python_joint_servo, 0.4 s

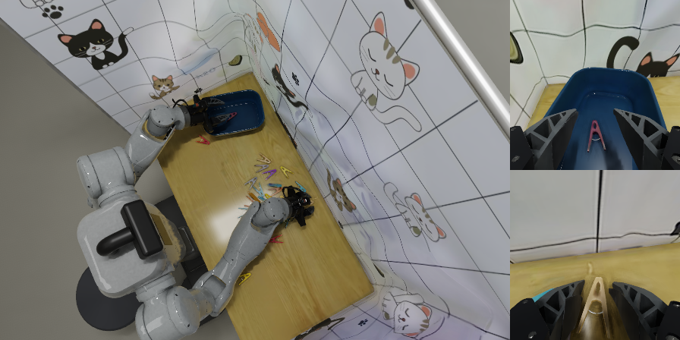R joints -80 -85 63 -96 45 42 -56, 515 -98 10, 71 -12 -69, -17 -99 0, 34. L joints 114 -89 -124 -127 6 38 -40, 384 350 99, 87 -4 -48, -6 -100 -3, 42. Camera 262 -144 1298, 10 19 -98, 89 -45 0
right.servo_j([-1.389, -1.492, 1.092, -1.669, 0.785, 0.741, -0.980])
right.gripper.move(0.034)
left.servo_j([1.982, -1.560, -2.156, -2.209, 0.109, 0.661, -0.694])
left.gripper.move(0.042)

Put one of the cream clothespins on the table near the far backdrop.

right.servo_j([-1.391, -1.493, 1.094, -1.672, 0.786, 0.736, -0.982])
right.gripper.move(0.018)
left.servo_j([1.982, -1.560, -2.156, -2.209, 0.110, 0.661, -0.694])
left.gripper.move(0.043)
